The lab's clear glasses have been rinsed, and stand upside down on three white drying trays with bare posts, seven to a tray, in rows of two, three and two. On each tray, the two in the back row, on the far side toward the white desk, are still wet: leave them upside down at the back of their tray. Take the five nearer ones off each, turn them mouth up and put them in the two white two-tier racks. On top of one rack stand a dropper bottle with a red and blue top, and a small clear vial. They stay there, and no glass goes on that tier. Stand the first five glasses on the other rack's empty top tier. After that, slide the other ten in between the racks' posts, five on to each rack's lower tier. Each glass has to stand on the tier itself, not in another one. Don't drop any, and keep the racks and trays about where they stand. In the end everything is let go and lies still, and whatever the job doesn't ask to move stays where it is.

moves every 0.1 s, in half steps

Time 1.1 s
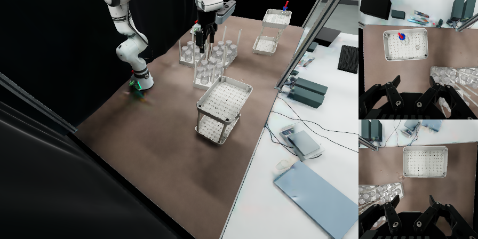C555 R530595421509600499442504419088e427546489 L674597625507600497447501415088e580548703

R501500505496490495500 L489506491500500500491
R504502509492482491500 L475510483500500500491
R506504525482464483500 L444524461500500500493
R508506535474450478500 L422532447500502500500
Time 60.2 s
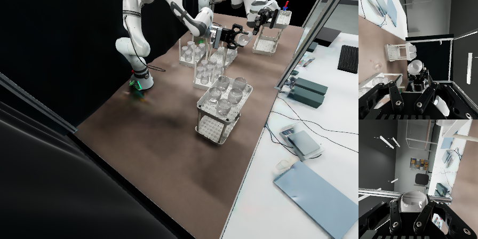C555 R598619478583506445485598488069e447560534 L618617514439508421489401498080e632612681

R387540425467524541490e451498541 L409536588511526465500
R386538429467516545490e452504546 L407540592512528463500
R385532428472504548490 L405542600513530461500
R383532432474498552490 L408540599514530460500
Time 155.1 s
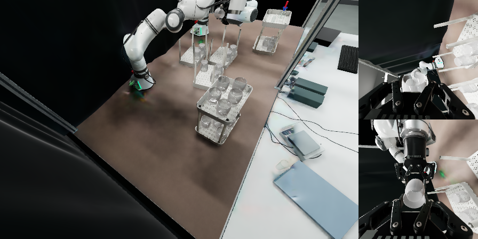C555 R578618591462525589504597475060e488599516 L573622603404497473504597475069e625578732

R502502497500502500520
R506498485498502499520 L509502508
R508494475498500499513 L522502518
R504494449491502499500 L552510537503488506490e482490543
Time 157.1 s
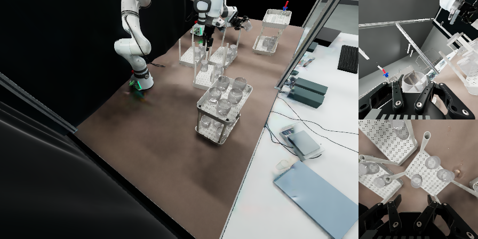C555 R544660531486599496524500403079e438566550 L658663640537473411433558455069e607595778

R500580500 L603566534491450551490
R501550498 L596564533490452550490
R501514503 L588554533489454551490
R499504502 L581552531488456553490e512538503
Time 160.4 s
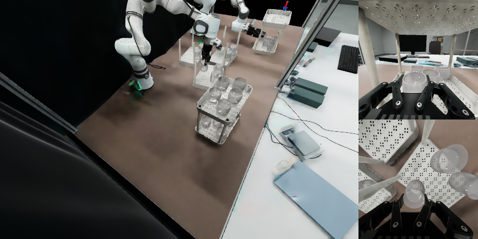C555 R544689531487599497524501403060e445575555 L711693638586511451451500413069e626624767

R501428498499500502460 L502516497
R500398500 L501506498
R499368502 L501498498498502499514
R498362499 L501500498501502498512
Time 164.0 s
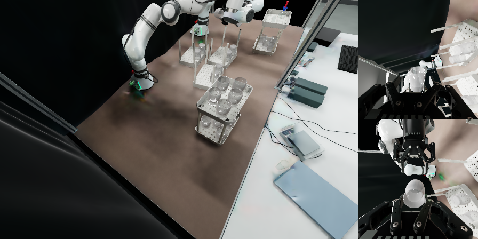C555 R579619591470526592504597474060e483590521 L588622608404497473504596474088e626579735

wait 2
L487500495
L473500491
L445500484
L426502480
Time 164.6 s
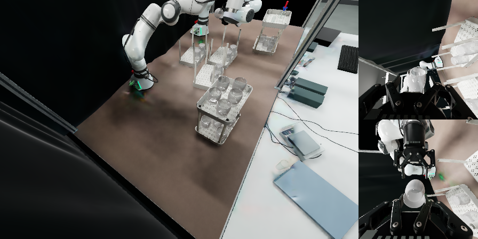C555 R579619591470526592504597474060e483590521 L581622606404497473504597474088e626579734

L436502483
L456500488
L486498496500498500460e490486497
L496500500500498500460e492488498
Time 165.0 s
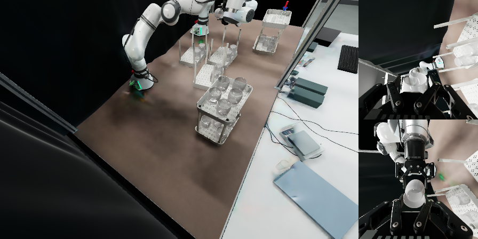C555 R579619591470526592504597474060e483590521 L573622603404497473504597475080e625577732

L500502500501500498460
L499500502500500500460
L499498502500500500460
L499498502500500500460
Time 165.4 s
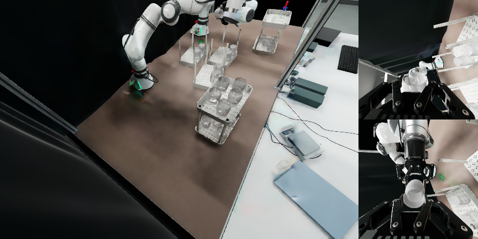C555 R578619591470526592504597474060e483590521 L573622603404497472505597475069e624576732

R501500498500500500520 L499498502500500500460
R502500497500500500520
R506496485500500500520 L510500511
R509494473500500500513 L524502519
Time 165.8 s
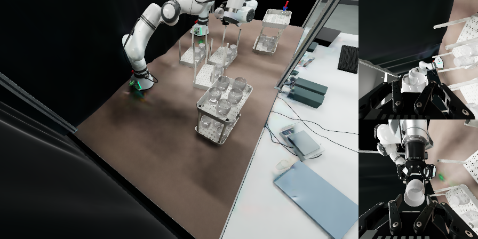C555 R579618589470526592504596474078e483590519 L574623604404497472505597475069e624576733

R517486443 L557510529504486509490
R526480420 L581516531508474518490
R531474407 L598522527513456533490
R529476410 L599522516516446540490
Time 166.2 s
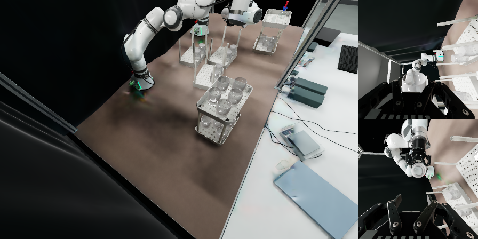C555 R585613573471526592504597474079e488596509 L592626610415485450493598483069e621578745

R520484442 L602532508519442543490e476512569
R512490463 L603536514519446543490e474506557
R503498490e515554462 L612544514518446545490
Re508532482 L611550516517448547490
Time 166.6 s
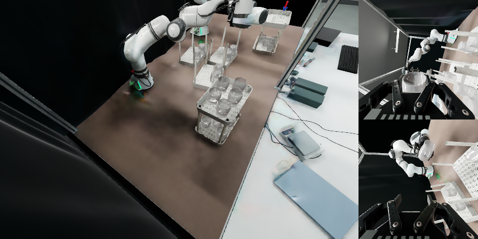C555 R587611565470526592504597475079e492607498 L615635613450472418466593489069e616581758

R500504504e503514495 L612558522515448550490
R498500503e504514498 L613564524512450551490
Re505516496 L615570525509450552490
Re505516496 L612574526508452551490e507542523
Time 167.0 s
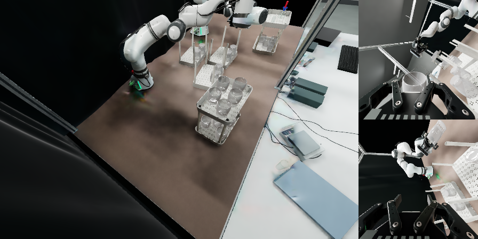C555 R587611565470526592504597474079e492606498 L640649619495469405438575478069e615589767

Re504518498 L607580527505452554490e512546519
Re505518496 L604580528504452553490
Re505518496 L594578525499452553490
Re505518496 L589580526497452554490
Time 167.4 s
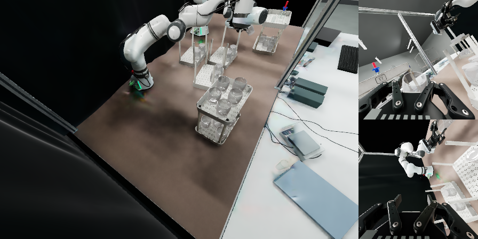C555 R587612566470526592504597474079e492606499 L661665626540477411424547454069e617600771

Re505520496 L576576524496452555490
Re505520496 L569570521497454556490
Re505520496 L549552512496460555490e511528497
Re505520496 L534540508496464555490
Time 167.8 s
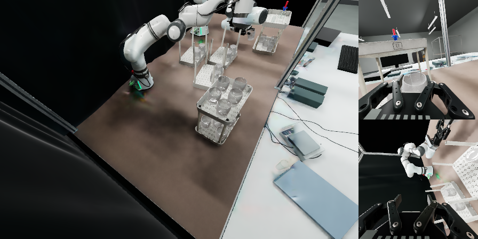C555 R587612566470526592504597474079e492606499 L675679632571499430431513429069e619610773

Re505520496 L513520501496476542490
Re505520496 L504508498497486529490
Re505520496 L499502497497496512490
Re505520496
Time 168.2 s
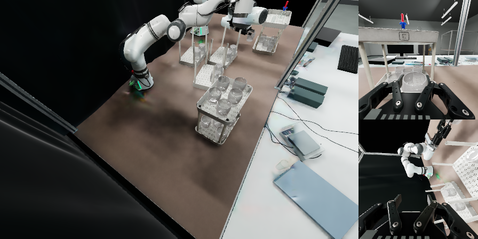C555 R587612566470526592504597474079e492606499 L676681632577511437437501422069e619610773

Re506520494 L498498496
Re506520494 L498498496
Re506520494 L498498496
Re505520496
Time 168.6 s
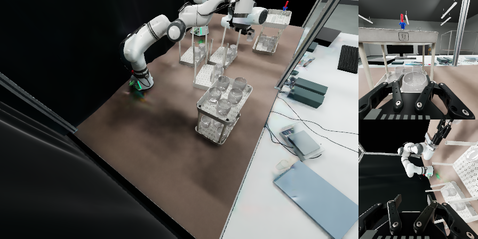C555 R587612566470526592504597474079e492606499 L676681632577511437436501423069e619610773

Re505520496
Re505520496
Re505520496
Re506522494
Re506520494
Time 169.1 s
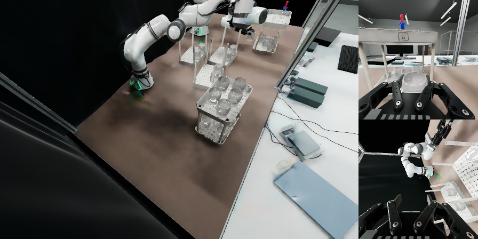C555 R587612566470526592504597474079e492606499 L676681632577511437436501423069e619610773

Re506520494
Re504518493
Re504518493
Re504518493
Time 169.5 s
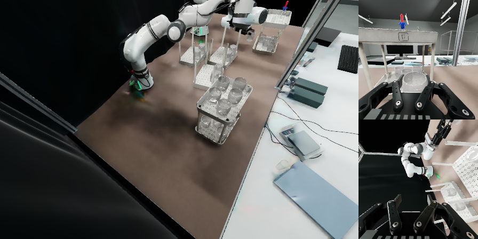C555 R587612566470526592504597474079e492606498 L676681632577510437436501423069e619610773

Re504518493
Re504518493
Re504518493
Re504518493
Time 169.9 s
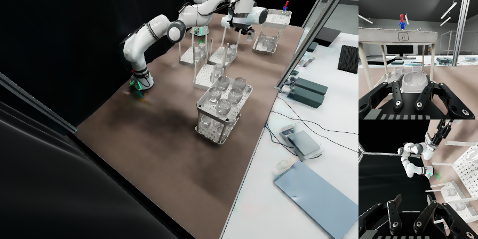C555 R587612566470526592504597474079e492606498 L676681632577510437436501423069e619610773

Re504520493
Re505520496
Re505520496
Re504522493 L511500490
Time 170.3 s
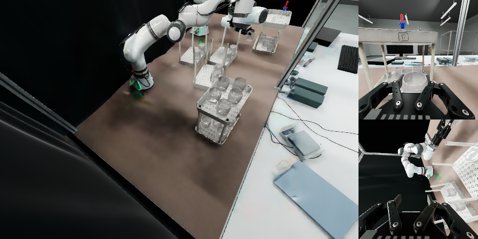C555 R587611566470526592504597474079e492606498 L676681631577510437436500423069e620610772

Re505524491 L523500481
Re505524491 L547502458
Re505522491 L564504442
Re504522493 L573504434e548530445
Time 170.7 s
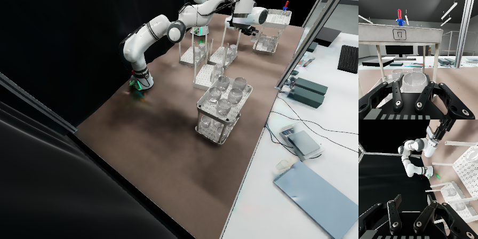C555 R587612566470526592504597474079e492606498 L686680623577510437436500423069e625613767

Re506522494 L571504437e543532446
Re506522494 L556512456
Re504522493 L541516469
Re504524493 L520530482
